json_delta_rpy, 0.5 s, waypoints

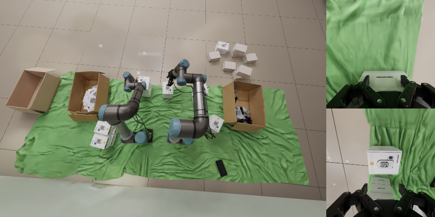R 578 -17 288, 0 41 -91, -100 0 0, 88. L 592 322 60, -3 -22 -98, 99 -12 -1, 88. Camera 73 9 1205, 23 1 -97, 2 -100 -1

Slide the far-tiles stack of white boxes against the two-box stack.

{"right": {"position": {"x": -6.9, "y": -131.5, "z": -0.3}, "rotation": {"roll": 0.0, "pitch": 0.1, "yaw": 0.4}}, "left": {"position": {"x": -17.5, "y": -121.3, "z": 1.5}, "rotation": {"roll": -0.4, "pitch": 0.1, "yaw": 3.3}}}
